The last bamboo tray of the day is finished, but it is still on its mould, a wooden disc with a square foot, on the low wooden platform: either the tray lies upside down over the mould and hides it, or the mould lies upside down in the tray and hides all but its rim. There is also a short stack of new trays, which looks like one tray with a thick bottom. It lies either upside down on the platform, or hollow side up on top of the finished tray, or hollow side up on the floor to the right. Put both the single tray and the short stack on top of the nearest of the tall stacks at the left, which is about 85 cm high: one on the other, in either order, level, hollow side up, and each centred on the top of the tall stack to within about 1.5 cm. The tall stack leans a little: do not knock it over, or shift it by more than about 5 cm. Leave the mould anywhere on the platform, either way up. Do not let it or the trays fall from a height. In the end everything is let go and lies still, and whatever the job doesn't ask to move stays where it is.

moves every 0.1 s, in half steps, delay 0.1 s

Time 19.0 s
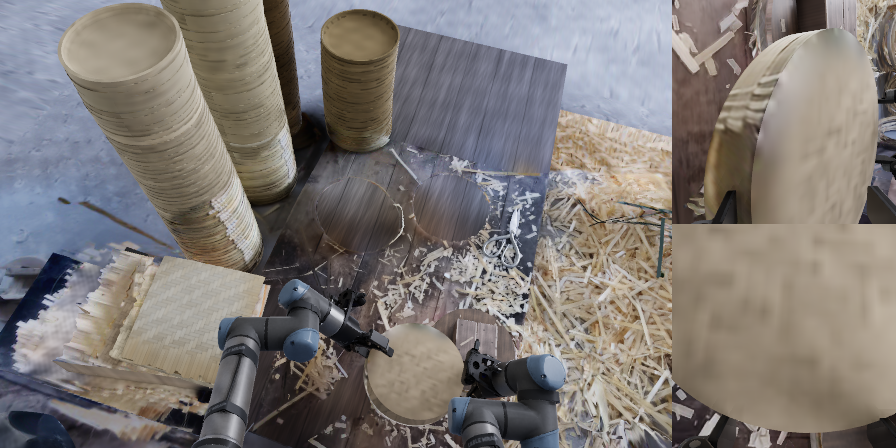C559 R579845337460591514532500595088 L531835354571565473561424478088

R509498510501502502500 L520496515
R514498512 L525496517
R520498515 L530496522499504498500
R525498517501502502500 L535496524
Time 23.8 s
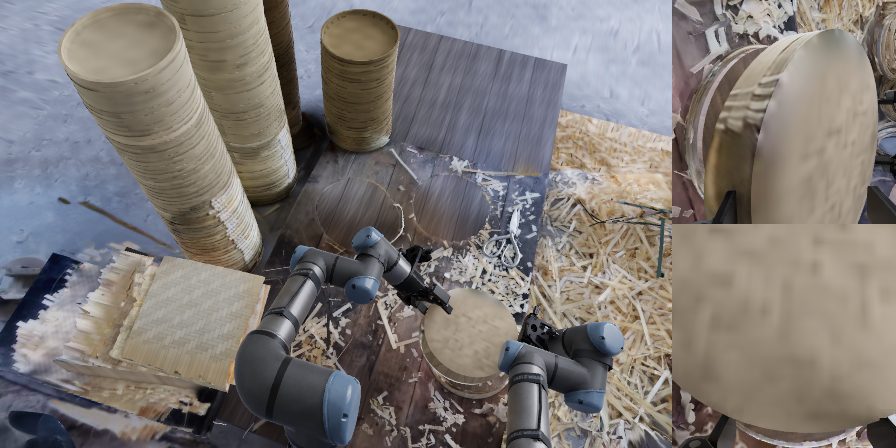C559 R617846360463591519546500589088 L572836384567565463557424469088

R508510510 L520510510
R504512507501502502500 L517512507
R499514504 L512512504
R497514503 L510512505
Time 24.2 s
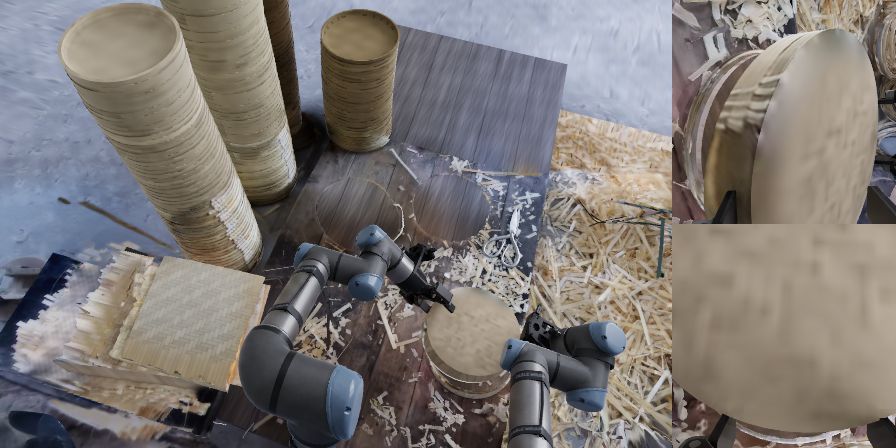C559 R619847361463591519547500588088 L574837385567564462557424469088

R496516501 L509512503
R496514501 L509512501502502499500
R496514501 L507510502
R496512499 L506510500
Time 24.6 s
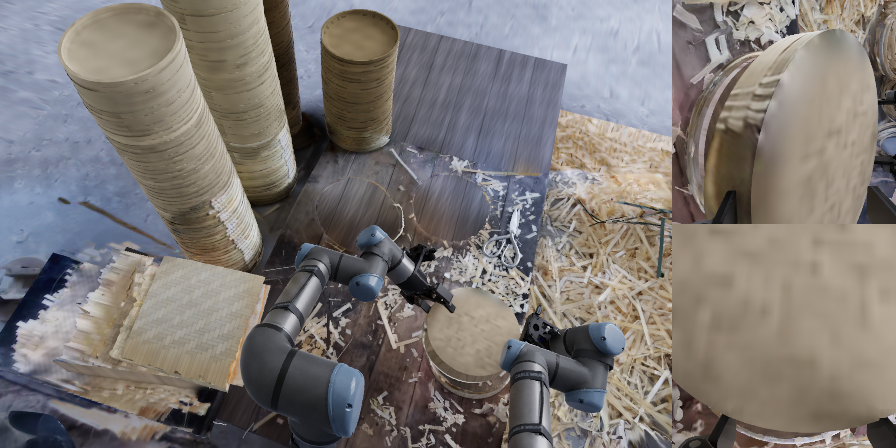C559 R619849361463591520547500588088 L575839386567564462556424469088

R494510500 L506510500
R494510500 L504510501
R494510500 L504510501
R494510500501502502500 L504510499499502498500
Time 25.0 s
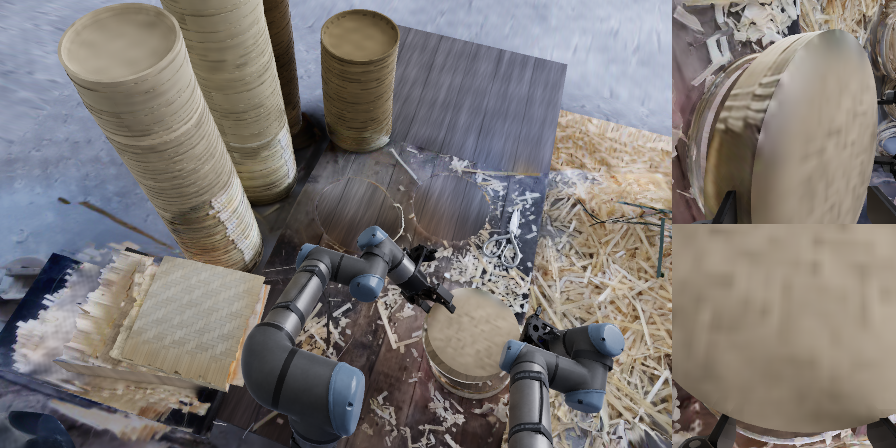C559 R620850361463591520547500588088 L575840386566565463556424468088

R494510500 L504510499
R493510498 L504510499
R493508498 L504508499
R494508500 L504508499
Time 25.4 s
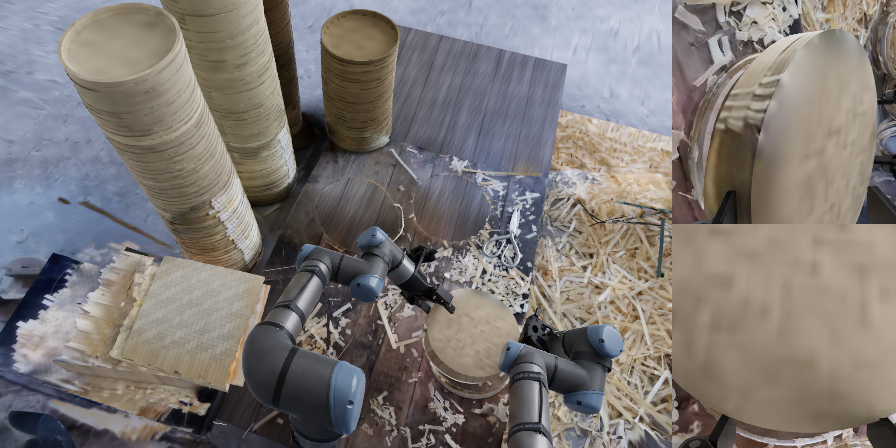C559 R619851361463591520548500588088 L575841386566565462556424468088

R494508500 L504508501
R494508500 L504508501
R494508500 L504508501500502500500
R494506500 L504506499
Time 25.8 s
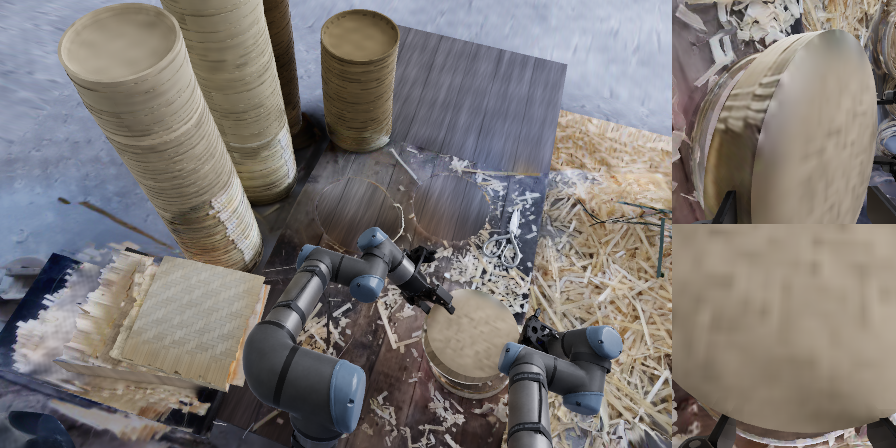C559 R619852361463591520548500588088 L575842386566565462556424468088

R494504500 L504504499
R494502500 L504502499
R494502500 L504502499
R494502500 L504500499
R494502500 L504500499
R494500500 L504500499
R494500500 L504500501
R496500499 L494500506
R497500499 L483502512497500497500
R499500498 L474502517
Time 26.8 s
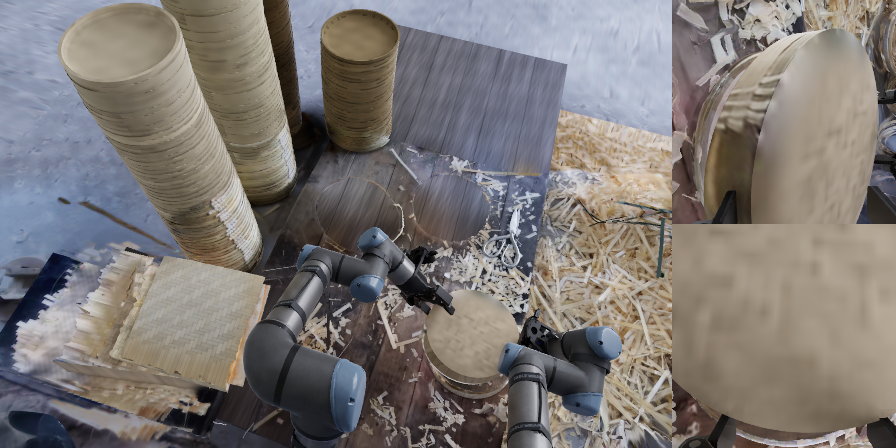C559 R619852361463591520548500587088 L575842386566565462556424467088

L467502521
R503502497 L468512523491500486500
R503502497 L471522520486500477500
L478526518484500471500
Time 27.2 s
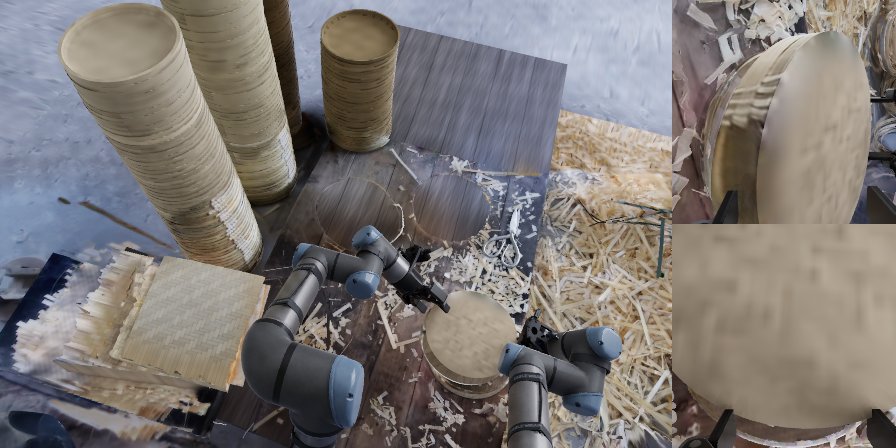C559 R619852361463591520548500588088 L572843388567562460554422469088

L482532514480500464500
L483536512479500461500
L487534511480500464500
L489536510477498461500
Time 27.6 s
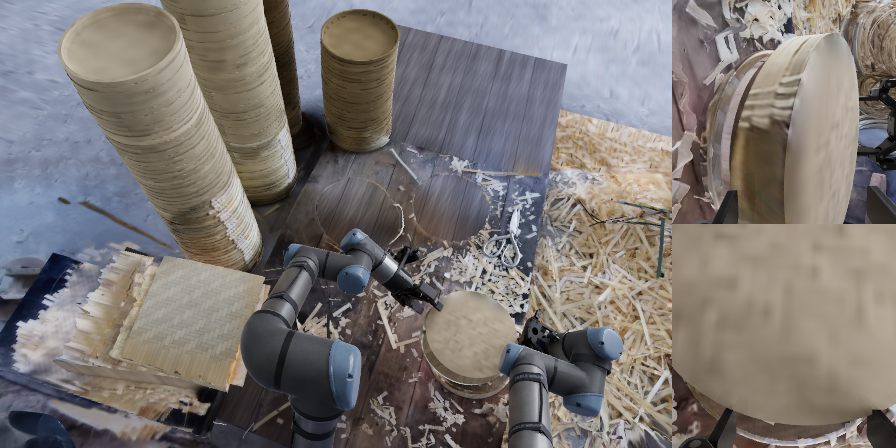C559 R619853360463591520548500588088 L570846389575549455542413475088

L489536512476498458500
L493532511479498463500
L505524503484498470500
L518516496489498478500
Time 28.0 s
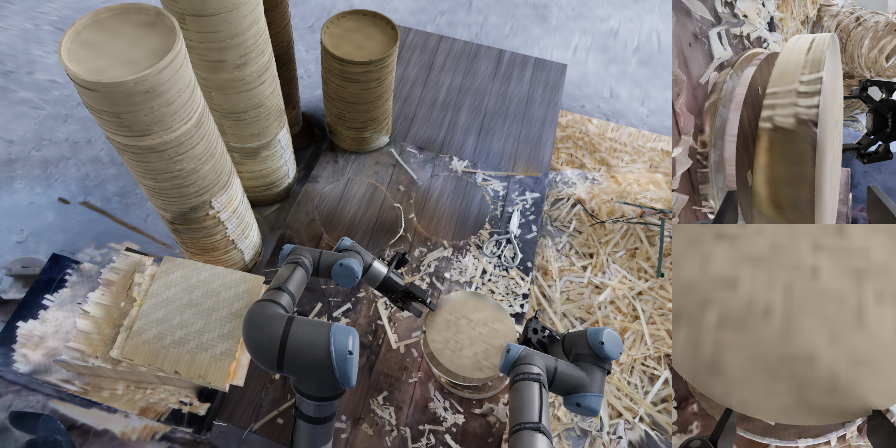C559 R619853360463591520548500588088 L569850389581532451527405484088

L528510489491500484500
L531506486492500488500
L536504482494500489500
L539502479495500491500
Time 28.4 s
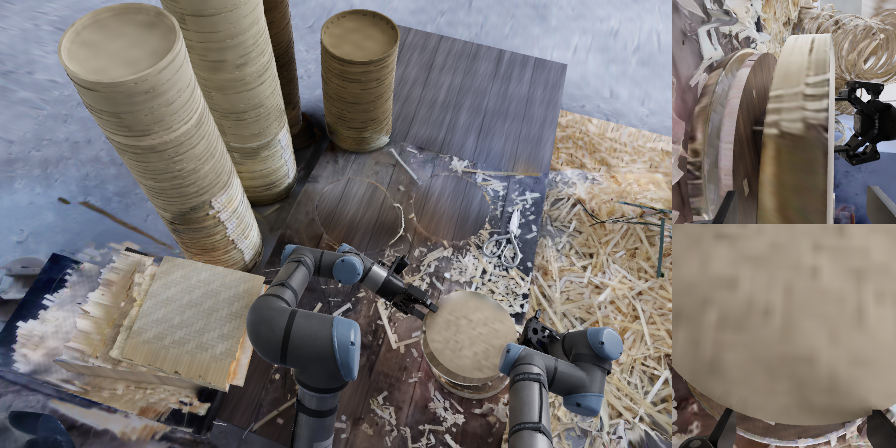C559 R619853360463591520548500588088 L571852388584523451520403488088

L541502478495500491500
L541500478496500493500
R505488496 L530500484496500493500
R511478494 L520498491496500493500
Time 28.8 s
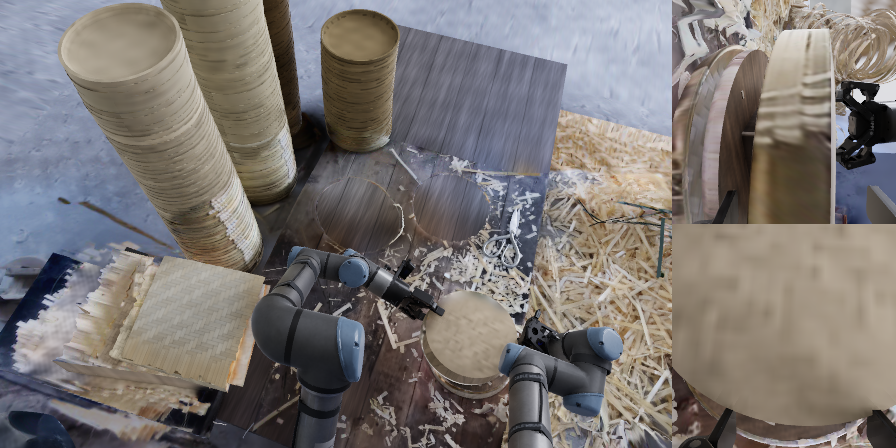C559 R619853360463591520548500588088 L576852385585519450516402491088

R514468491 L510496497498500494500
R520458491 L504496501498500494500
R520456489 L501494502
R522454489 L499494503498500494500
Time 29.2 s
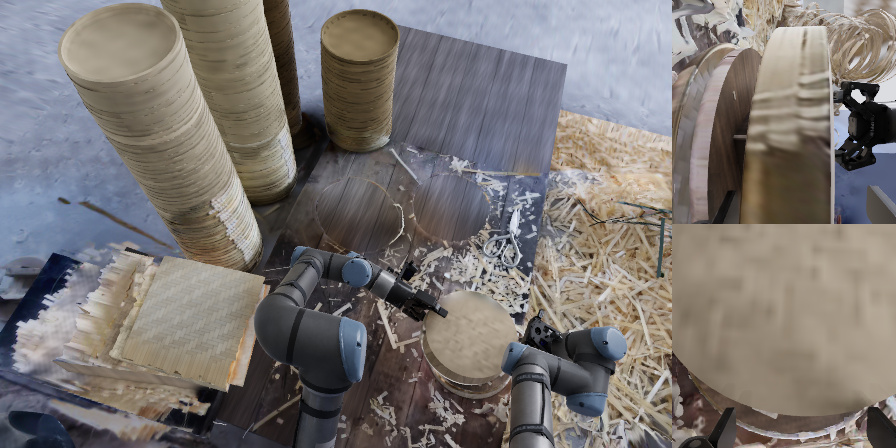C559 R621850359463591520548501588088 L578851384585516450514401492088

R520456489 L499494503
R518462492 L497496505
R516464492 L497496505497500497500
R515466493 L497496505
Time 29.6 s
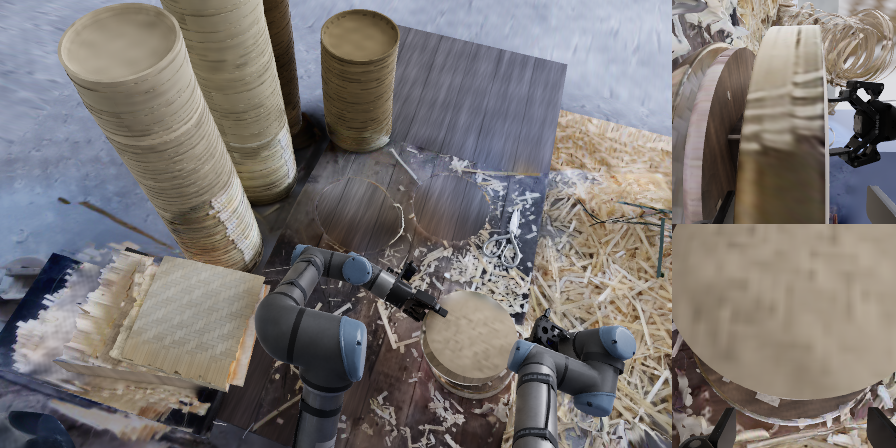C559 R623845358463591520548501588088 L578850384585514450512401493088

R515468493 L497496505497500497500
R515470493 L497496505
R513472494 L497498505
R513474494 L497498505499500496500
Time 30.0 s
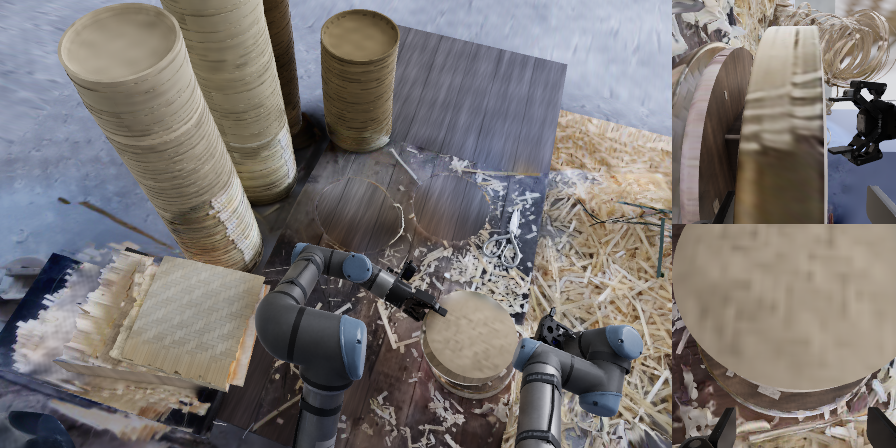C559 R625842357463591520548501588088 L578850384585512449511401494088

R511474494 L497498505
R509476495 L499498504
R510478497 L499498504
R508480498
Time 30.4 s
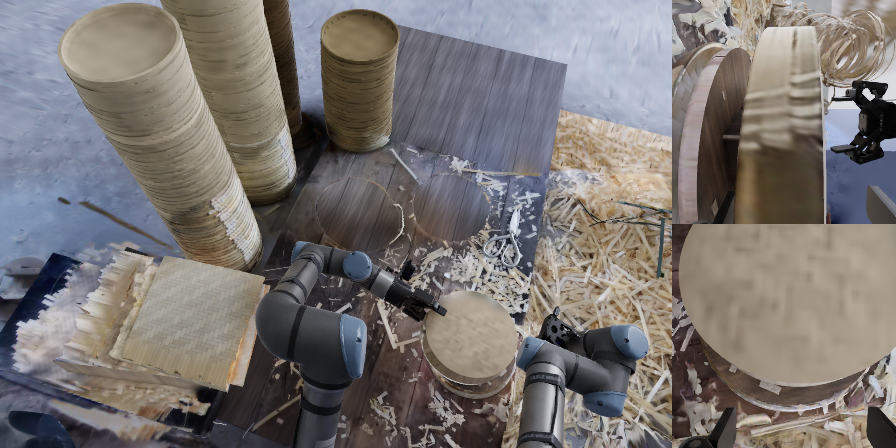C559 R626839356463591520548501588088 L577849385585511449510401494088

R508482498 L499498503499500498500
R508484498
R506486498
R506486498
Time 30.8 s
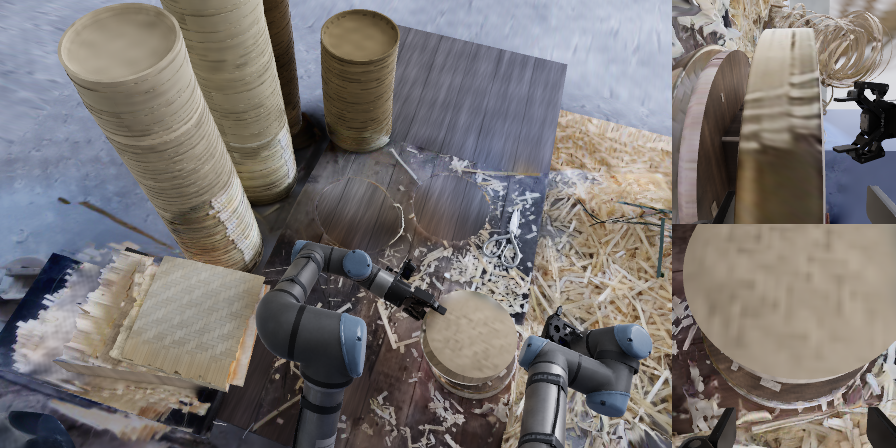C559 R627838356463591520548501588088 L577849385586510449509401495088

R506488498
R506488498
R506488498
R506488498 L500498500499500498500
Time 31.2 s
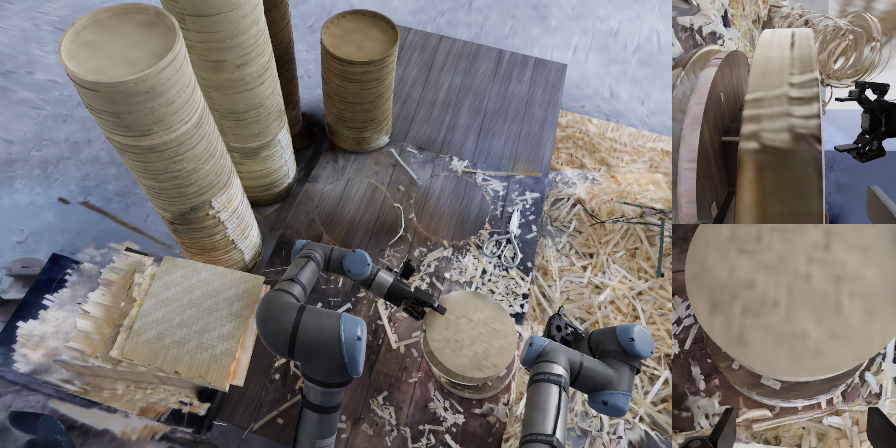C559 R627837356463591520548501588088 L577849385586510449509401495088

R504488499
R504488499
R504488499
R504488499
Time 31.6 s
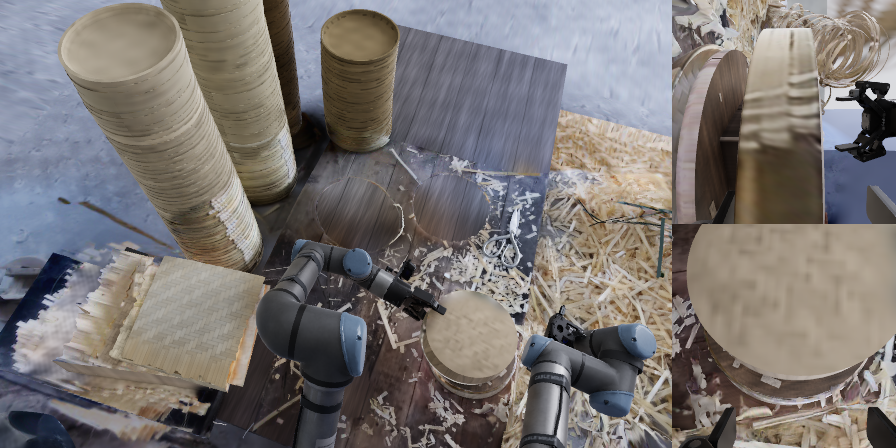C559 R627836356463591520548501588088 L577849385586509449508400495088

R506488498
R504488499
R504490499
R502492499
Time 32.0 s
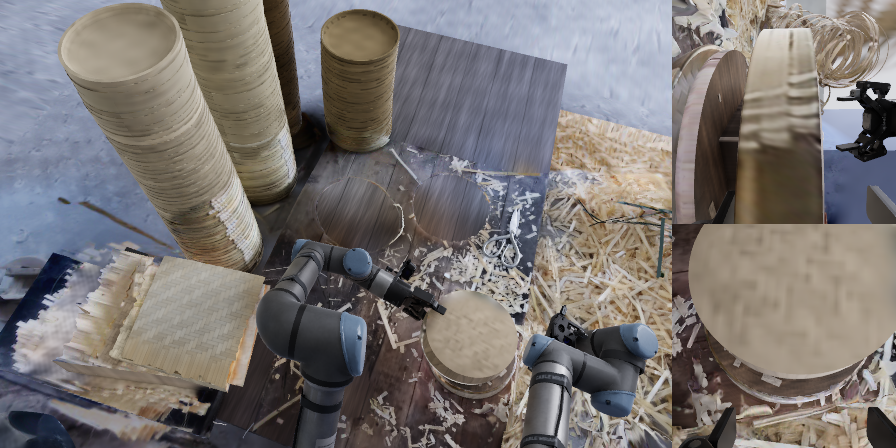C559 R628835355463591520548501588088 L577849385586509449508400495088

R502494499
R502496499
R502496499
hold
hold
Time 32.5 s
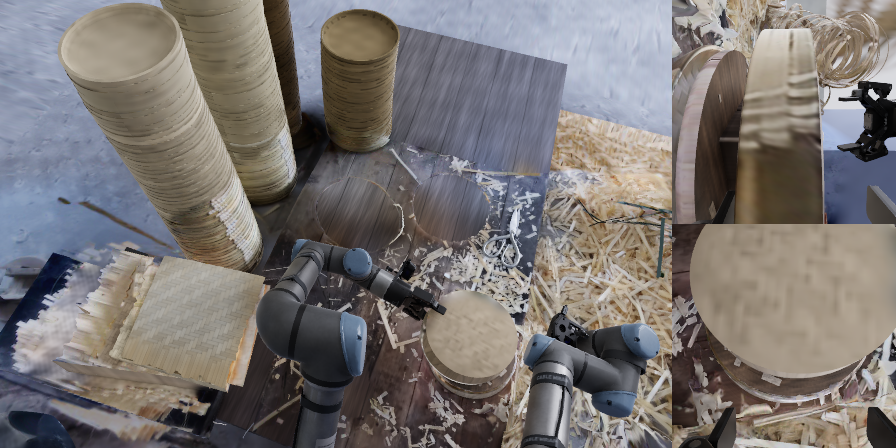C559 R628834355463591520548500588088 L577849385586509449508400495088

hold
hold
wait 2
L499500498498500501460
L499500498498500501460
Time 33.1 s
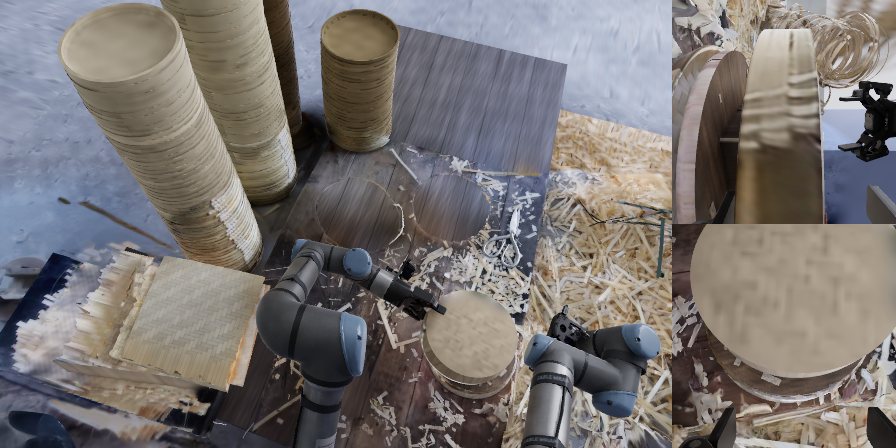C559 R628834355463591520548500588088 L577849385586509449508400495088

L499498498498500501460
hold
L500500500500500500460
L500500500500500500460
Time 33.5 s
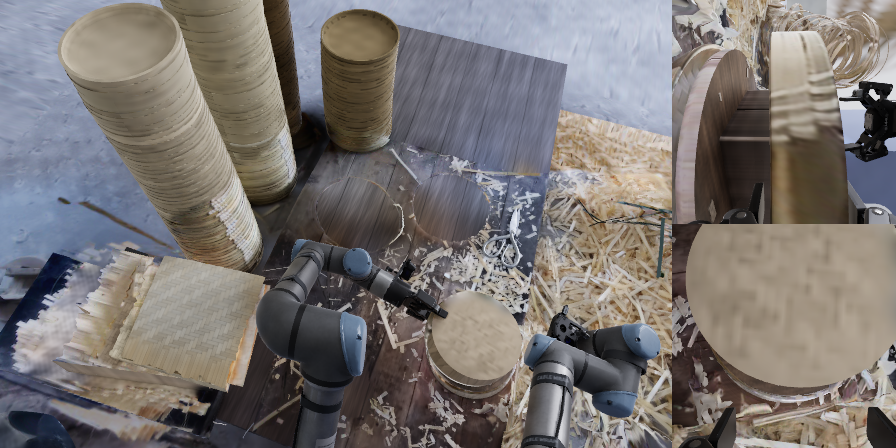C559 R628834355463591520548500588088 L577849385586509449508400496054

L500500500500500500460
L500500500500500500460
L500500500500500500460
hold
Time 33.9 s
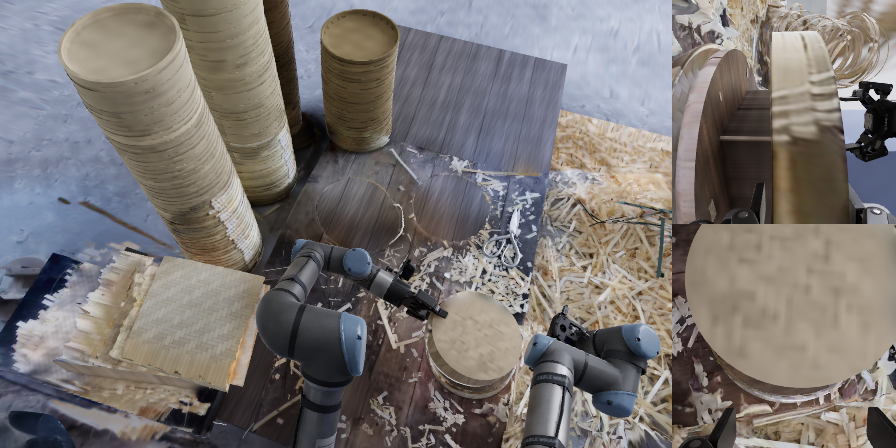C559 R628834355463591520548500588088 L577849385586509449508400496053

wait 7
L493454504
L488406508
L474364511504500501490
L462336512509498503490
L439338507523498511490
L419346503534498520490
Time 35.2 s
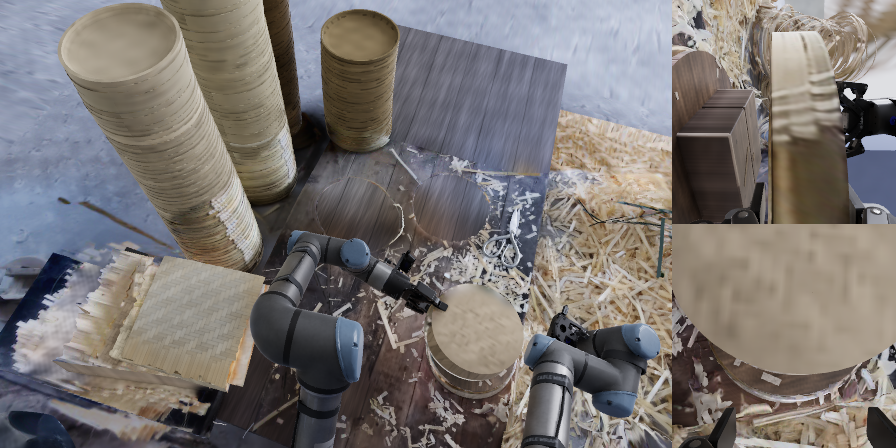C559 R628834355463591520548500588088 L575835386586510450509401495053

L401362499543496528490
L391378496550496532490
L385388496554494535490
L382394494556494536490
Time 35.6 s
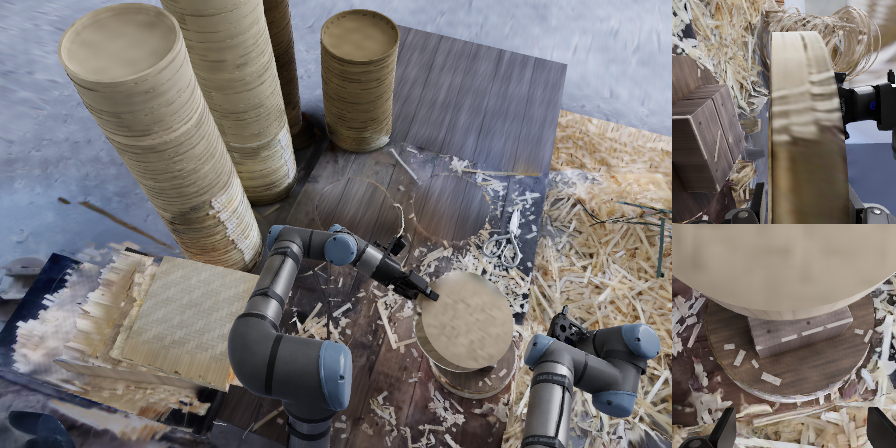C559 R628834355463591520548500588088 L564818386584526453518404479053

L380396495556494536490
L379396496556494536490
L379396496556494536490
L379396496556494536490
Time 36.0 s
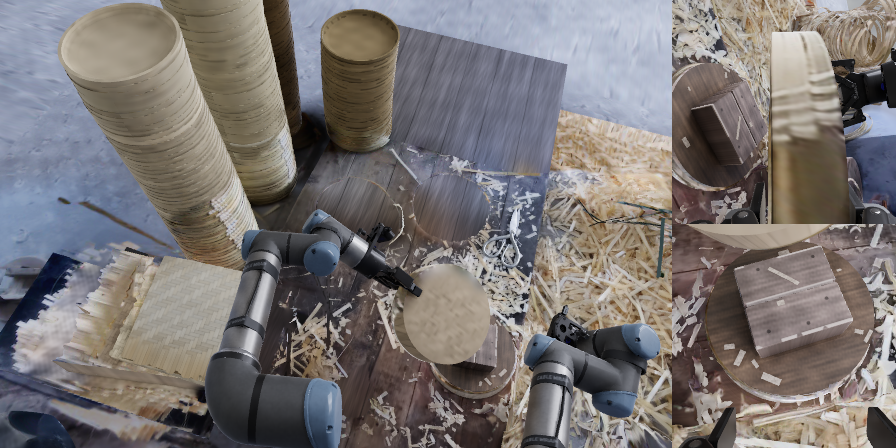C559 R628834355463591520548500588088 L549805385580548464532415458053

L379396496556494536490
L379396496556496536490
L379394496559496538490
L377392496559496538490
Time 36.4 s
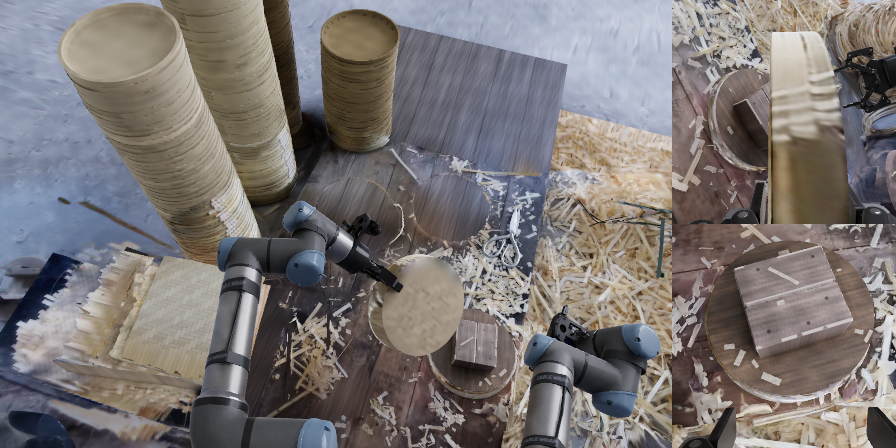C559 R628834355463591520548500588088 L535793385571567479545433441053

L377390498559496538490
L377390498559496538490
L377390498557496538490
L377390498557496538490
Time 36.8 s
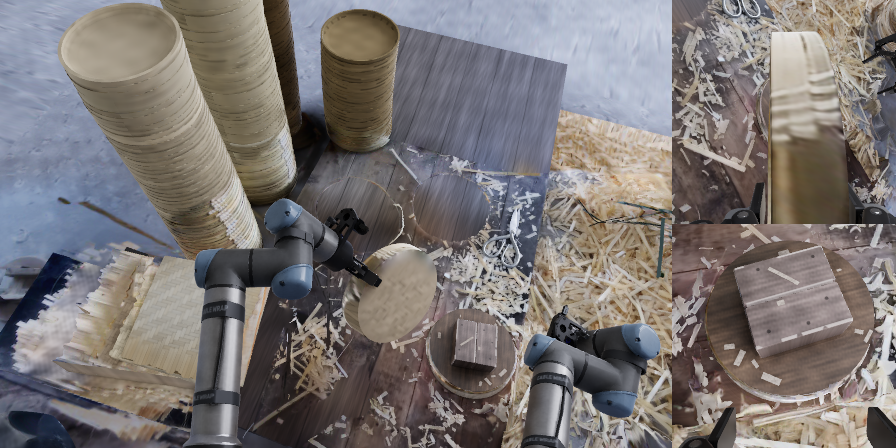C559 R628834355463591520548500588088 L520780384560580497555457428053

L378388500557496538490
L378388500557496538490
L379388502555496539490
L379386502555494541490
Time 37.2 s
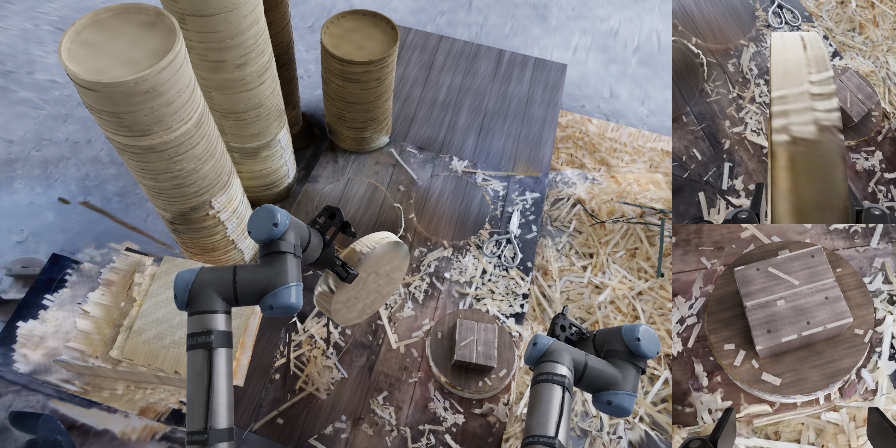C559 R628834355463591520548500588088 L505767384547587518561483422053

L379386504554494541490
L379386504554494541490
L380386506554496541490
L380384506554496543490
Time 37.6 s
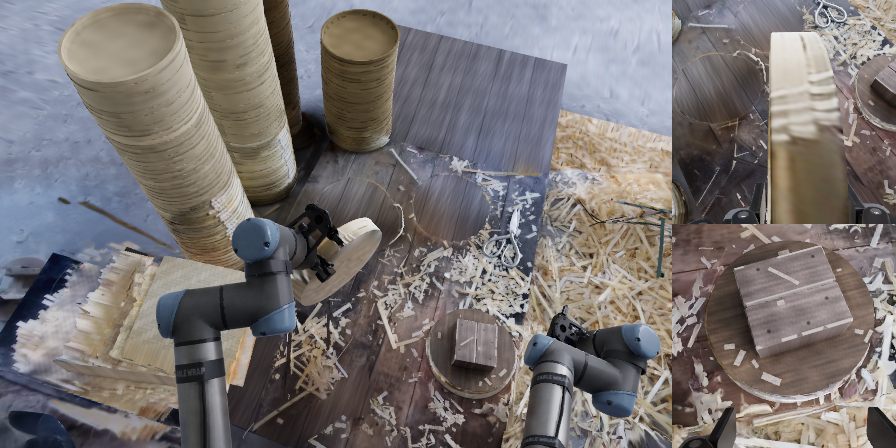C559 R628834355463591520548500588088 L491754385531587538563511423053

L380384508552496544490
L380384508552494544490
L380382508552494544490
L380382508553494546490
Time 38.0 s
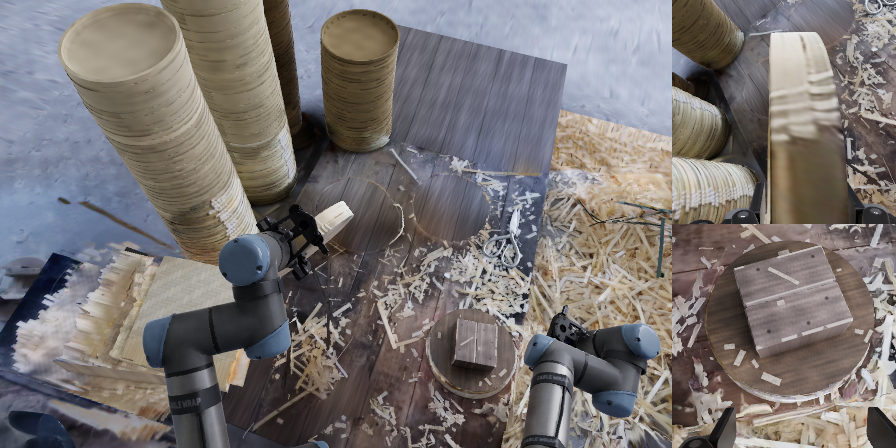C559 R628834355463591520548500588088 L477741385516581557560539430053

L380384508551494546490
L380386508551494546490
L382386507551494546490
L382386507550494544490
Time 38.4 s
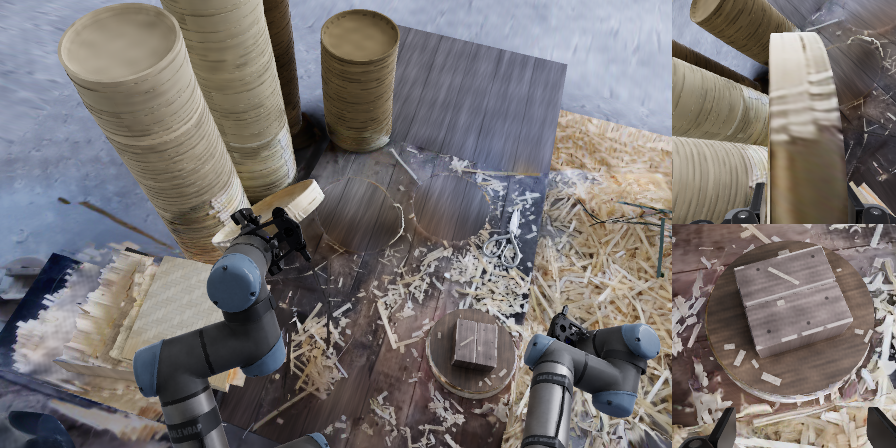C559 R628834355463591520548500588088 L462727387500568574552563442053

L384384506550494544490
L384384506550494544490
L384384506551494546490
L384384506551494546490
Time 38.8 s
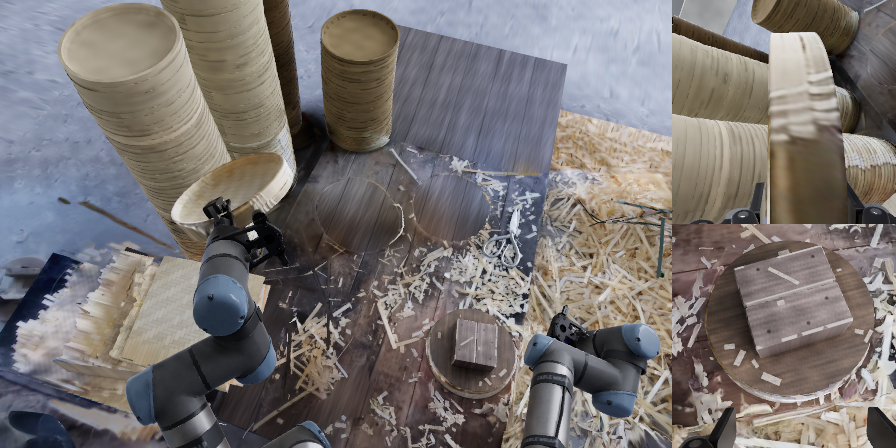C559 R628834355463591520548500588088 L448713388487549586540582459053

L383380509549494547490
L383376509549494547490
L383366515546494544490
L385358523541494541490
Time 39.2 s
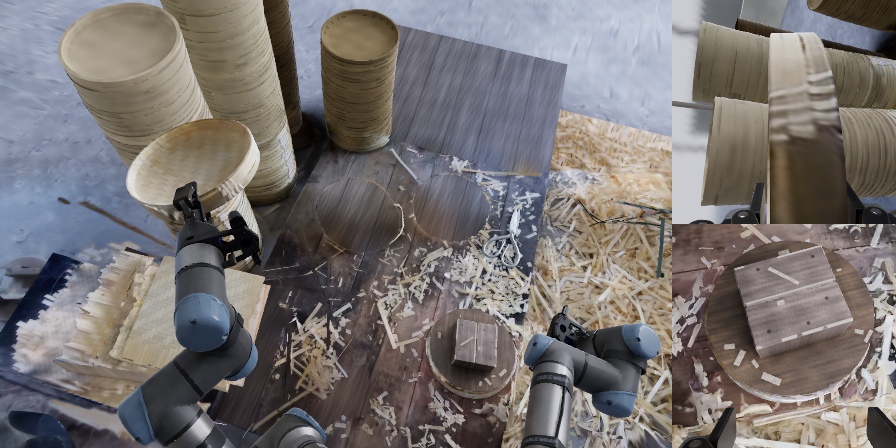C559 R628834355463591520548500588088 L434699389477527594524595479053

L391350534533496536490
L421382528523496526490
L427378534518498522490
L432372541514496517490
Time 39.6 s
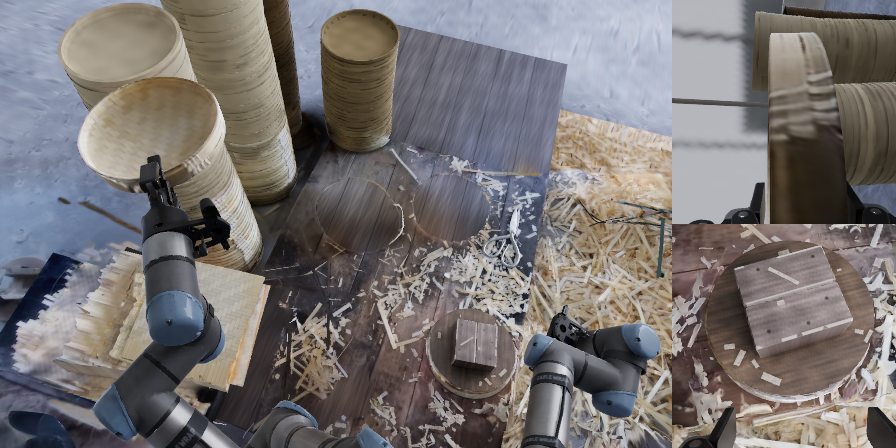C559 R628834355463591520548500588088 L421683392473509596510599493053

L428358551511496513490
L424344558509496514490
L444378548506498511490
L443376550505498509490
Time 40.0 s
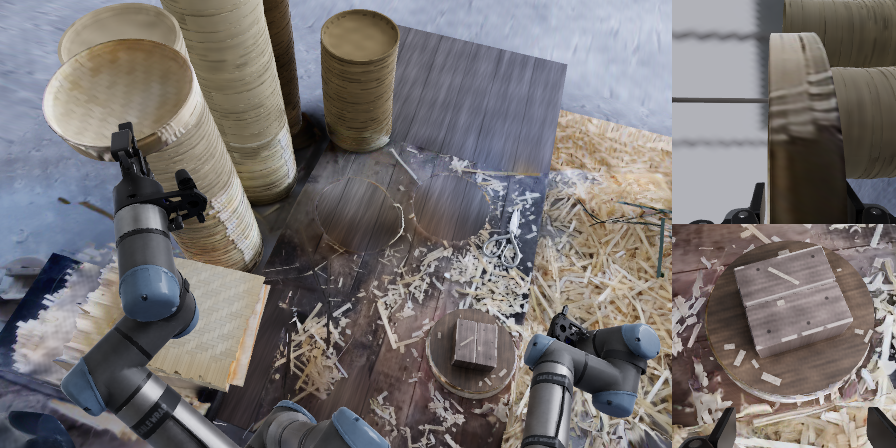C559 R628834355463591520548500588088 L412666398471503596504600498053

L459412537504498507490
L473438526
L484464516
L492480507
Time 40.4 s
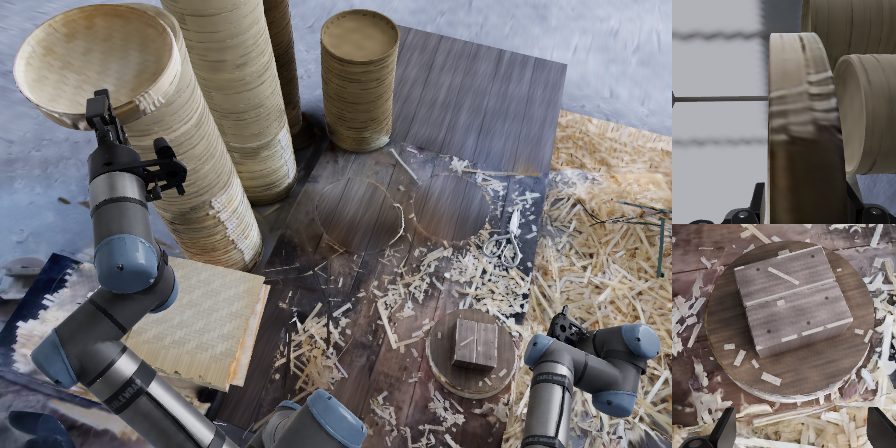C559 R628834355463591520548500588088 L407655402470500595501600500053

L497490503
L498494501
hold
hold
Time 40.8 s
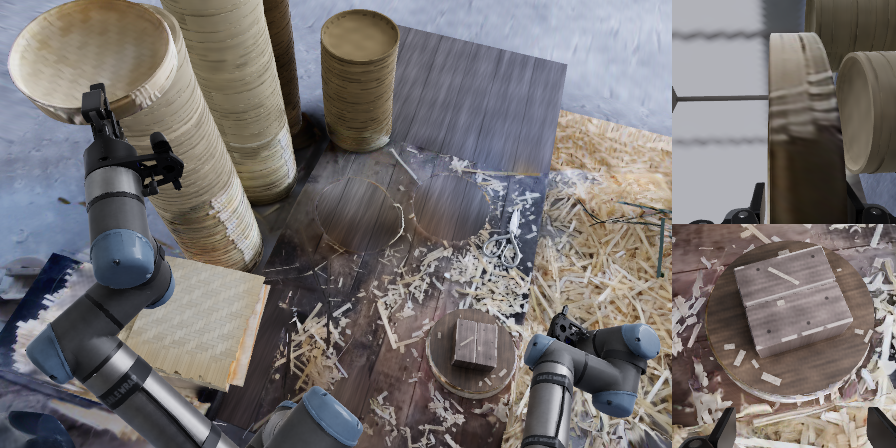C559 R628834355463591520548500588088 L406653403470500595500600500053

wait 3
L487512523
L453540589
L423584677
L415634760
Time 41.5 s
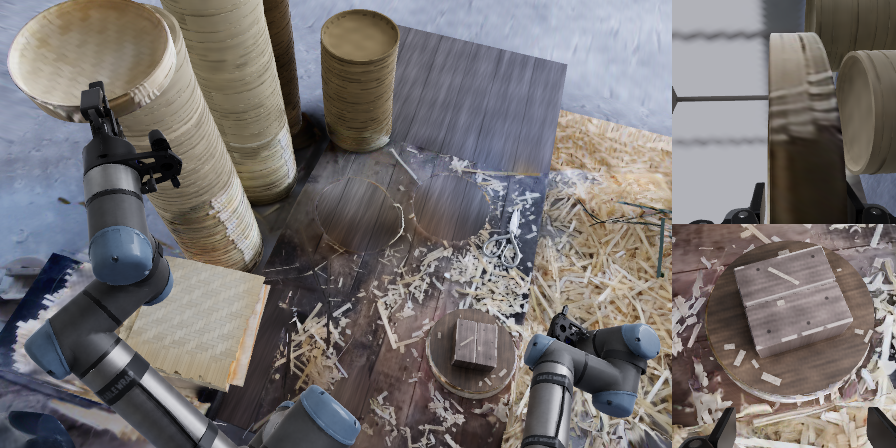C559 R628834355463591520548500588088 L404655407470500595500600500053

L435618726
L460638743
L482604674
L496592649
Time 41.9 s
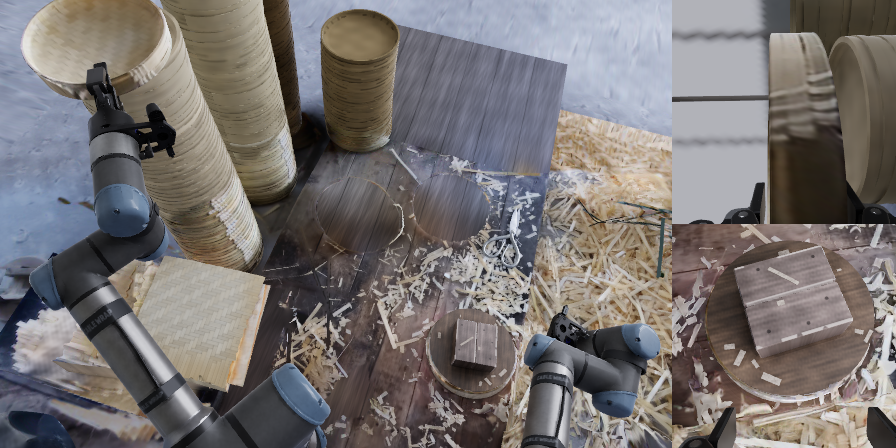C559 R628834355463591520548500588088 L395669434470500595500600500053

L501564599
L504540562
L503522535
L504510518
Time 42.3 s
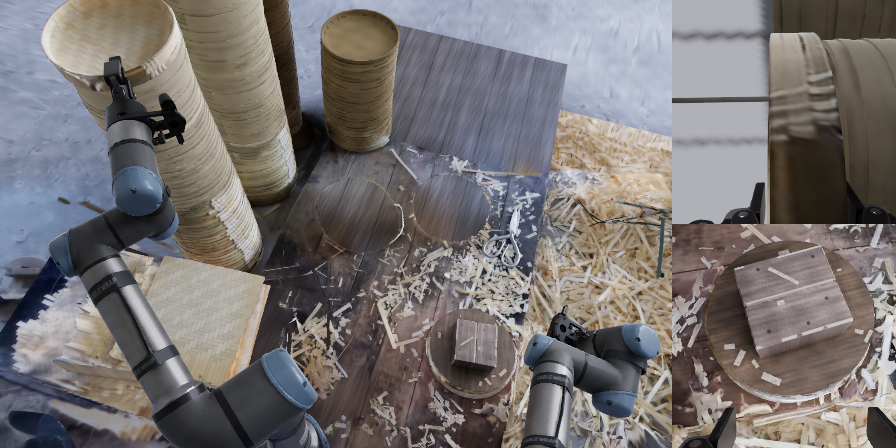C559 R628834355463591520548500588088 L394678448470500595500600500053

L502504508
hold
hold
hold
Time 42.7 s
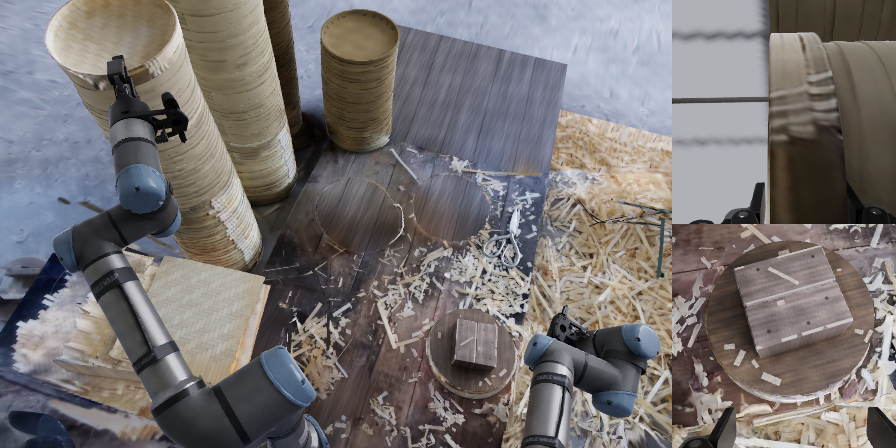C559 R628834355463591520548500588088 L395679450470500595500600500053

hold
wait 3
L499498498498500501535
L499500498498500501535
L500500500498500501535
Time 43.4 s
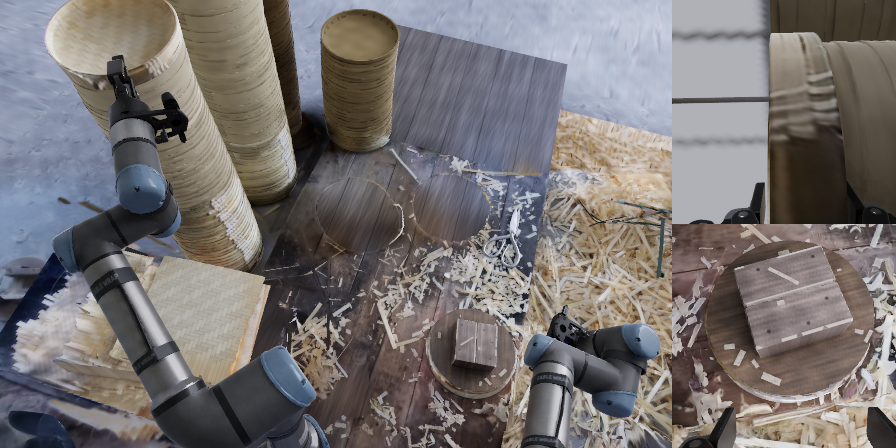C559 R628834355463591520548500588088 L395679450470500595500600500053

L500498500500500500535
L500500500500500500526
L501502502500500500510
hold
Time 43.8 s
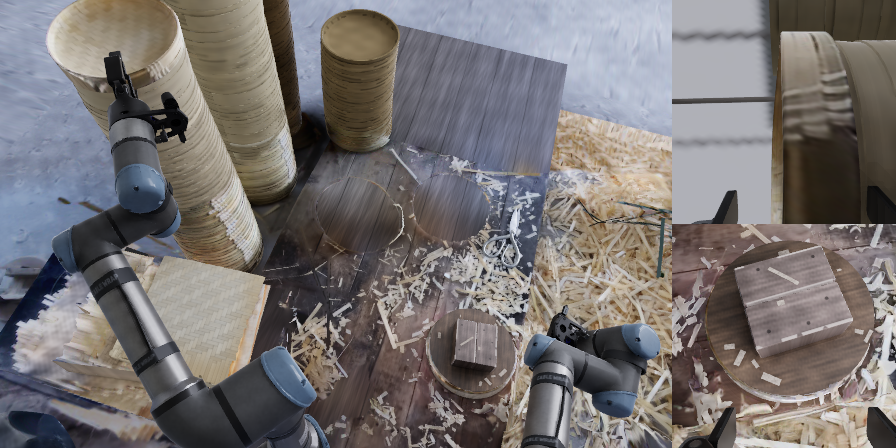C559 R628834355463591520548500588088 L395679450470500595500600500088

hold
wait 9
L503498489
L507498477
L510498465
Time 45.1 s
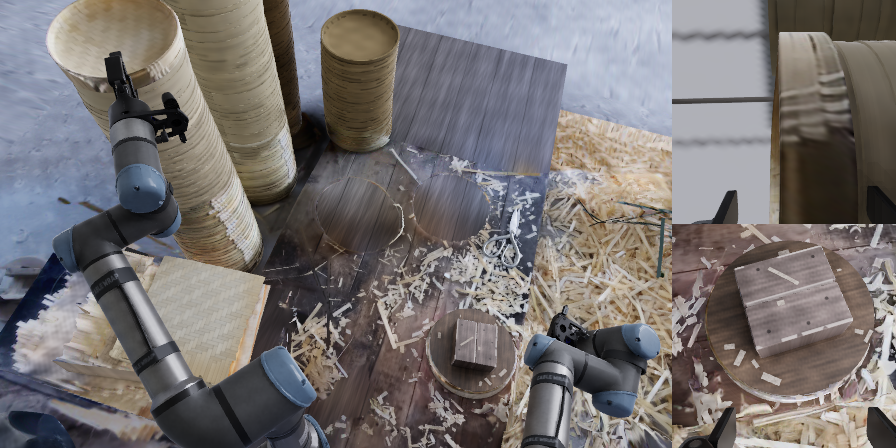C559 R628834355463591520548500588088 L395679450470500595500600500088

L513496462
L514486453
L517478448
L513458458
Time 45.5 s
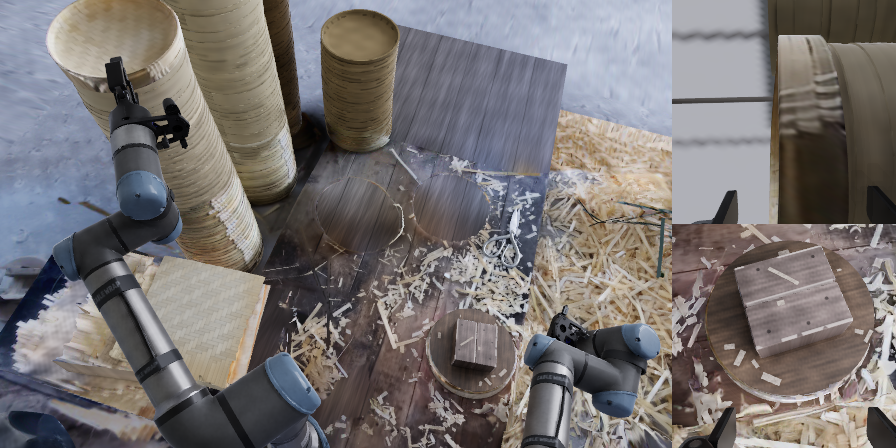C559 R628834355463591520548500588088 L396679446470500595500600500088

L509442470
L503444491
L499446509
L493458523
